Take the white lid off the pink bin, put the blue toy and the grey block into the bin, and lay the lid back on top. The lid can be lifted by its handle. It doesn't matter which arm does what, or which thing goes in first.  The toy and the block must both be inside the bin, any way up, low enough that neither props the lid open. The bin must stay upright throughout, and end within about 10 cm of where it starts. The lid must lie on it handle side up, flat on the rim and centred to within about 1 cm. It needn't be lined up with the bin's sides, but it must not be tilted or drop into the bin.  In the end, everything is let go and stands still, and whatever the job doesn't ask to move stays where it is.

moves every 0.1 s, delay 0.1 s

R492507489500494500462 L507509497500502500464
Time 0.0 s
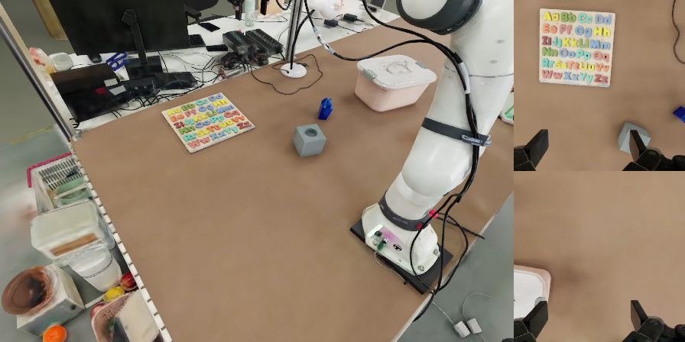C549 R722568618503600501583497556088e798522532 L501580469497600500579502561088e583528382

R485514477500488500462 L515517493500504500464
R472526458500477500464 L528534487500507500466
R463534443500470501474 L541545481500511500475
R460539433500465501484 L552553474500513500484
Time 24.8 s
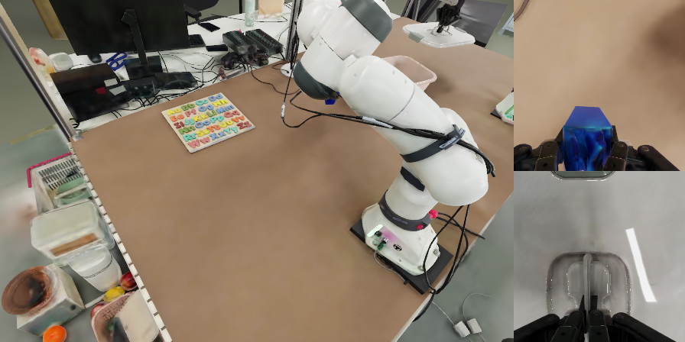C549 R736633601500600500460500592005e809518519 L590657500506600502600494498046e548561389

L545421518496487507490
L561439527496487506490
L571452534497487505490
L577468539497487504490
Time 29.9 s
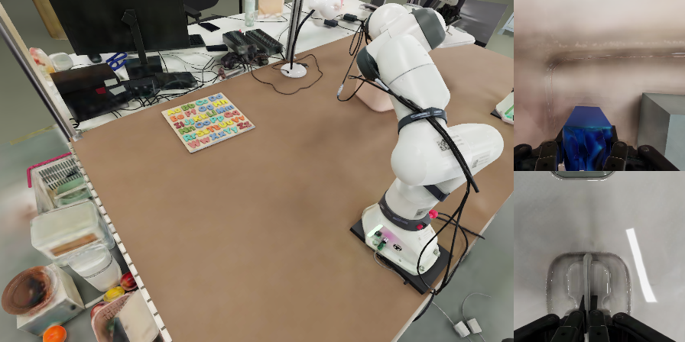C549 R736633601500600500460500592005e809518519 L656675533501600498593500537046e600578432

L509508506
L508506506
L508505506502498501520
L508505506502498501520
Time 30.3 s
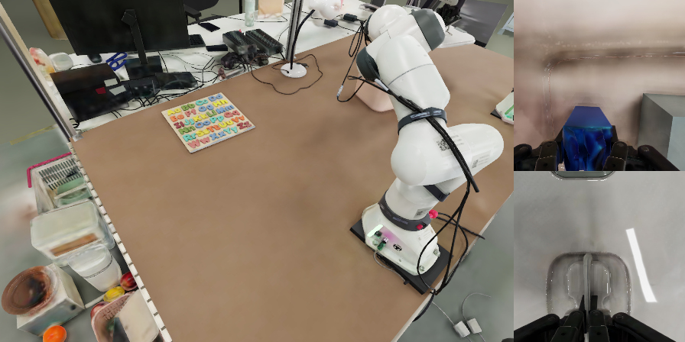C549 R736633601500600500460500592005e809518519 L656677533501600498593499538046e601579432

L507505506501498501520
L504504505501499501515
L502503505501499501506
L499502504
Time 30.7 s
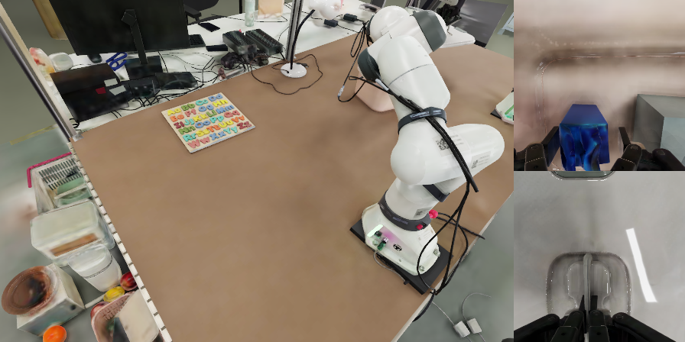C549 R736633601500600500460500592005e809518519 L658678534501600499592500539066e602580432

L498500502
L498499501
hold
hold
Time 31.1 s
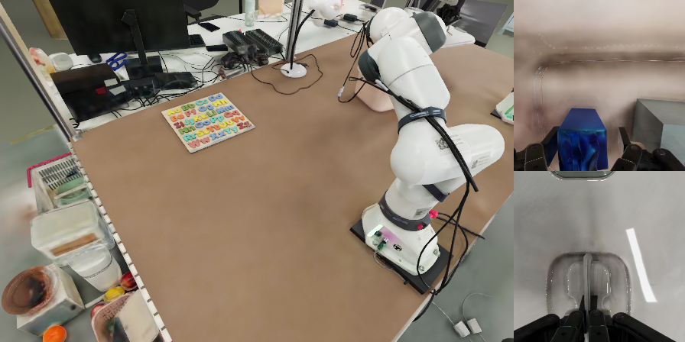C549 R736633601500600500460500592005e809518519 L658678535500600500592500539066e603581432

L500500498
L500500498
L500486498
L500472498
L499447497
L498426495
R489501490 L496410493
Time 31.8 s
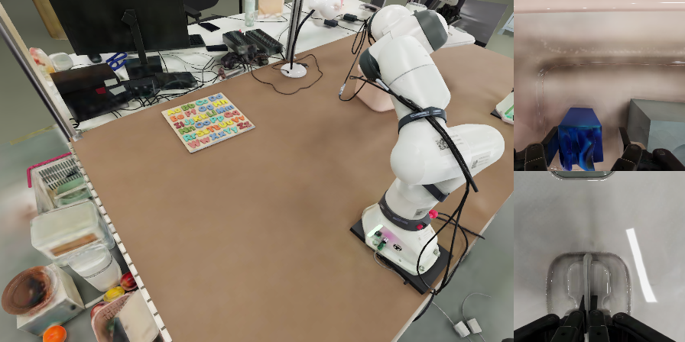C549 R736633601500600500460500592005e809518519 L659672537501600501592499540066e603578432

R479502481501501499496 L495403491
R461504463 L491404488497502500500
R447506450 L489407486497502500500
R438508443501500499496 L474421475497503499522e488452474
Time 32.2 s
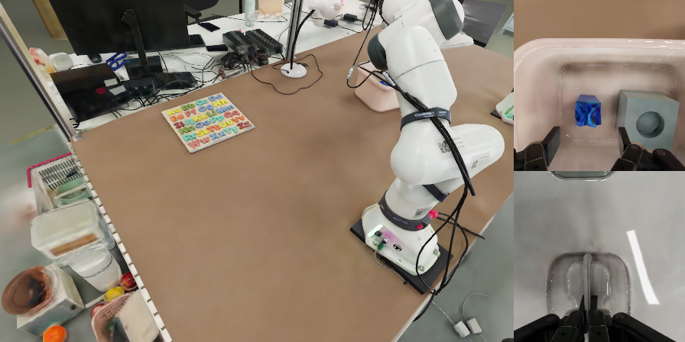C549 R730633595500600500461500592005e809518518 L658644537500600502591499541066e604568428

R435510441 L460433464497503499522e472445465
R432511444501500499496 L441458450497503500520
R430512447 L427478438496503501511
R427512448501501499496 L422495429497503502500
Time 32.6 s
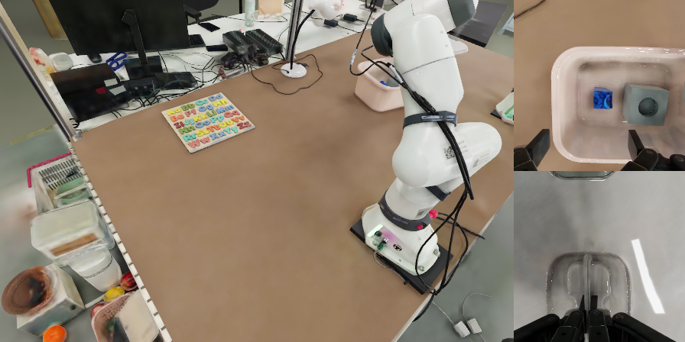C549 R713634575502600502460499592005e805519517 L649623532502600502591497542087e599556420

R426513448 L423505426498503502500
R427513450500501499496 L426509424498503502500
R430513451 L428510424499503503500e487441417
R439512460 L430510426499503503500e504443417
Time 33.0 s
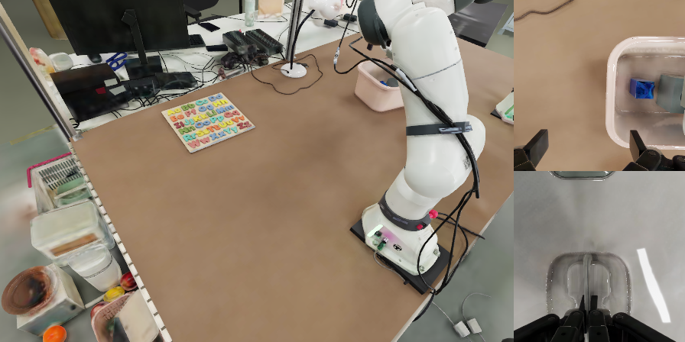C549 R694636557502600504460497592005e797520520 L626621516504600500591497541088e583542404

R449512467 L430509427500503504500
R456511473498501498496 L440508436500502505500
R461510474498501497496 L451509446499502506500
R464513475498500497496 L471511463499502505500
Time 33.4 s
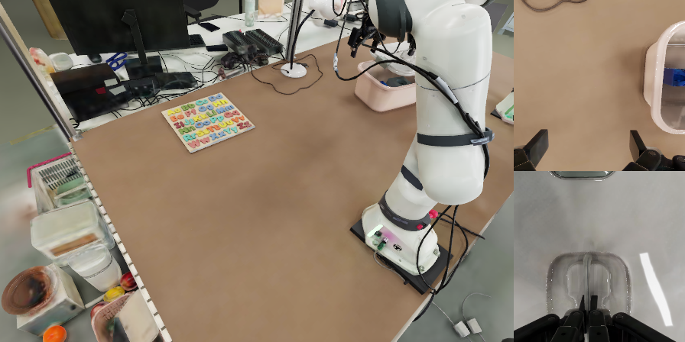C549 R680638547501600505460496592005e787523523 L606621500505600500591496541088e580530384

R466517475498500498496 L488510477499502504500
R474523482 L499509486500502503500
R481527488498501498496 L502506491
R486528494 L501505492
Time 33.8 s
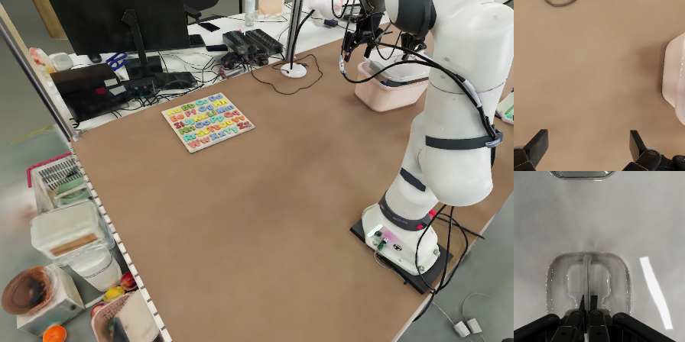C549 R674642540502600505460497592005e781526525 L601622494501600500591499540088e584527378

R488528497 L500504493
R488525498 L499504494
R489523498 L499503496
R490519498
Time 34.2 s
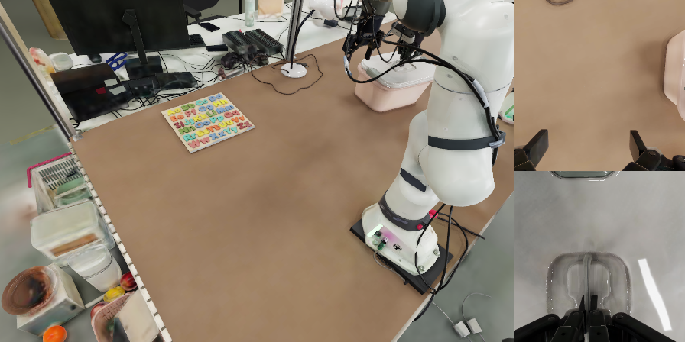C549 R673648540504600504460498592005e777528527 L601623492500600500592500540088e586525377

R491516498
R491512498 L501499501
R492510498 L501499502
R492510498 L501499502
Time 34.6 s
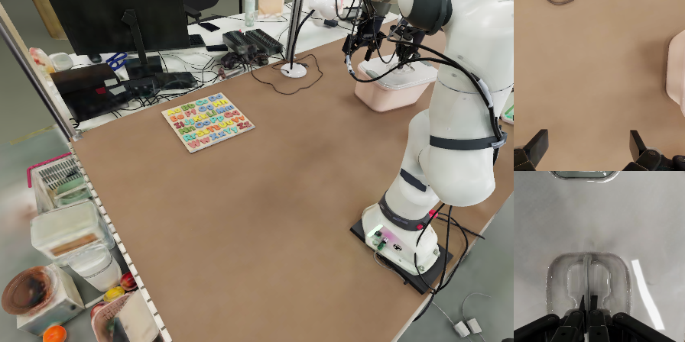C549 R672650540504600504461498592005e776529528 L601623492499600500592501539088e588525376

R492510498
R492510498
R492510498
R492509498
R493508498
R495507498
R498507497
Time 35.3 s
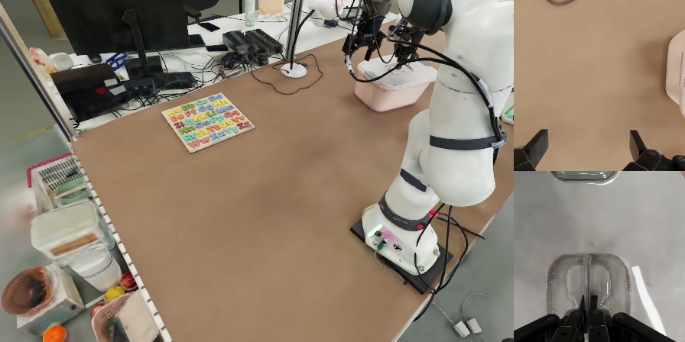C549 R670651540503600504461498592005e775530529 L601623492499600500592500539088e588525376

R501504498
R503500499
R504501499
R505501499
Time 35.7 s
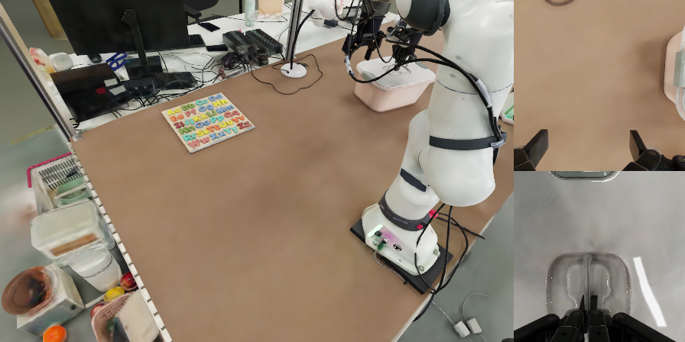C549 R669652540502600503461498592005e773531529 L601623492500600500592499539088e587525377

R505501499
R505501499
R505501499
R505501499 L498500499
R505501499 L498500499
R505501499 L498500499
R505501499500500499532
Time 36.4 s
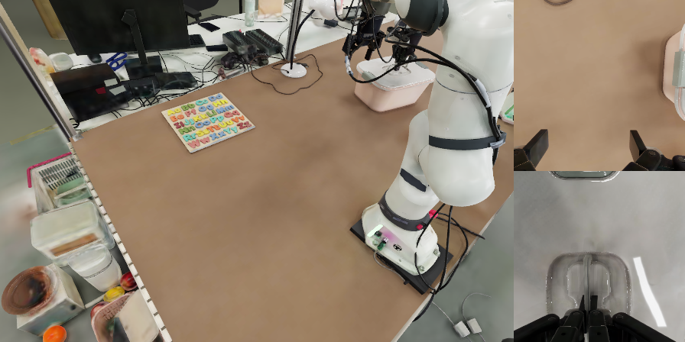C549 R669652540502600503461498592005e773531529 L601623493501600500592499539088e587525377

R505501499500500499532
R504500499500500499530
R499495502500500501520
R499495502500500501511
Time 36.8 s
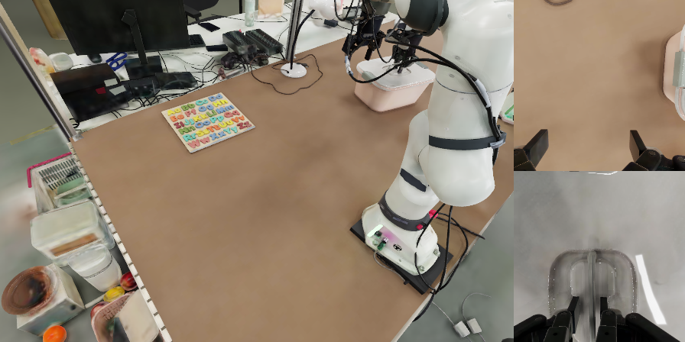C549 R671654539504600503461499592030e773531529 L601623493501600500592499539088e587525377

R498494502
R498494501
R498494501
R498494501
R498495501
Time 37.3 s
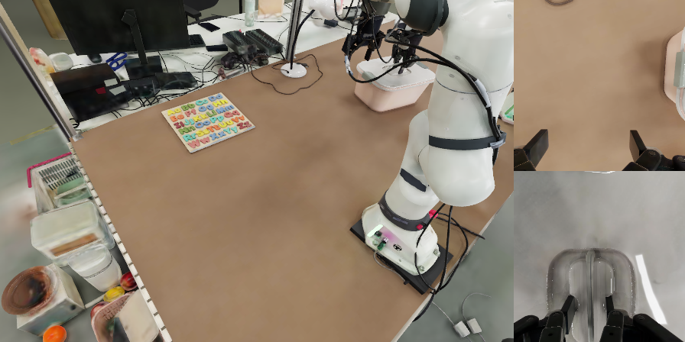C549 R671654539504600503461499592036e773531529 L601623492500600500592500539088e587525377

R499495501
R499497500
hold
R500489499
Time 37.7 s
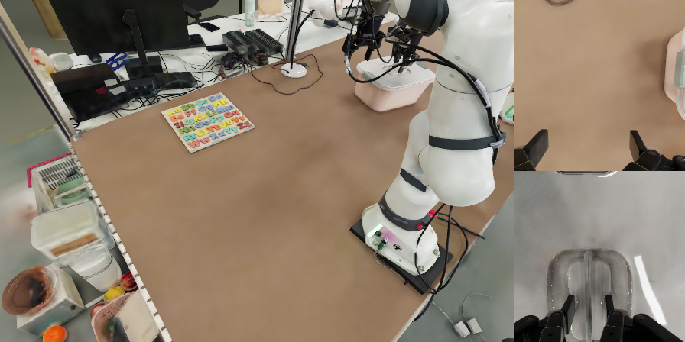C549 R670652540503600503461498592036e774531529 L601623492500600500592500539088e587525377

R500478499
R501463499500499499540
R501452498499499499540
R501443498499499499540
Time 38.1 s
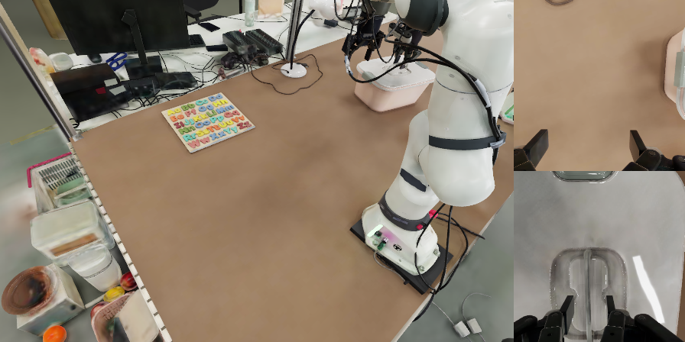C549 R670646540503600504461498592043e776529528 L601623492500600500592500539088e587525377

R502439498499499500540
R502446498498499500531
R502454498498499499522
R501473498498499499513
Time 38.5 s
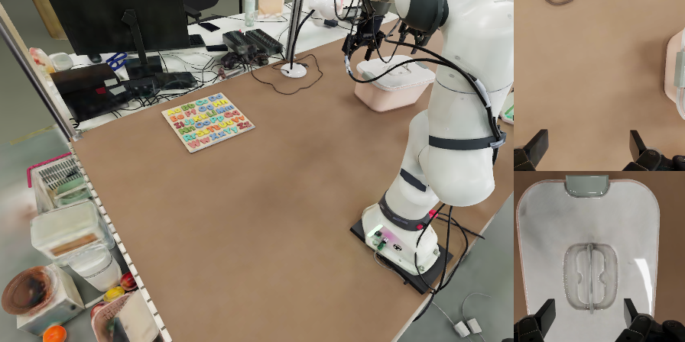C549 R670629540503600505461497592080e782526525 L601623492500600500592500539088e587525377

R500488498
R500499498
R500503498
R499503498
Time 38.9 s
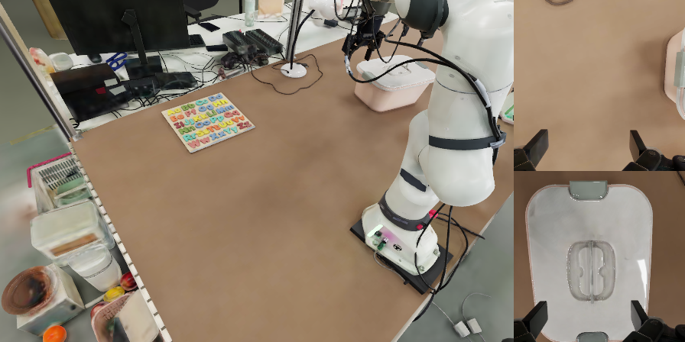C549 R670623540503600505461496592088e784525524 L601623492500600500592500539088e587525377

R499503498
R499503499
R498502499
R498502500
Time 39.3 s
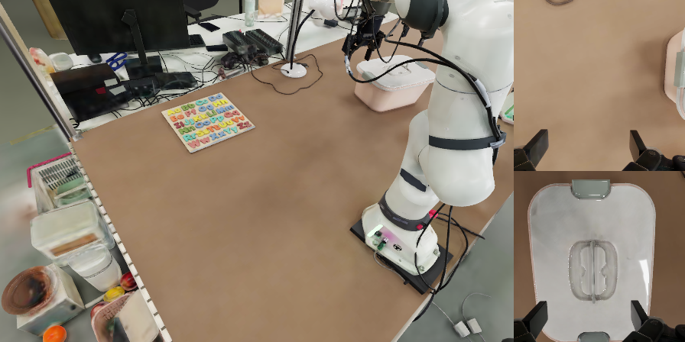C549 R671623539503600504460498592088e783525524 L601623492500600500592500539088e587525377

R497501500
R498500500
hold
hold
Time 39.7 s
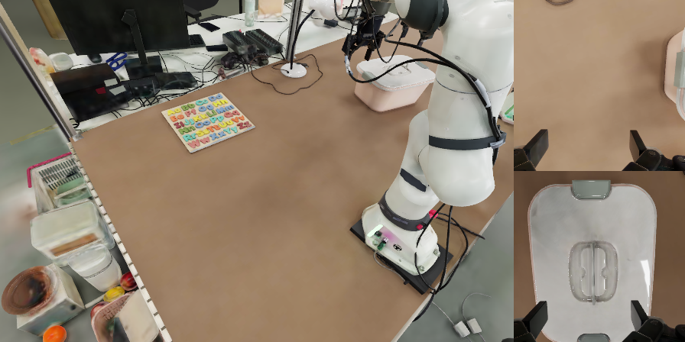C549 R670624539503600503460499592088e783525524 L601623492500600500592500539088e587525377

hold
hold
hold
hold
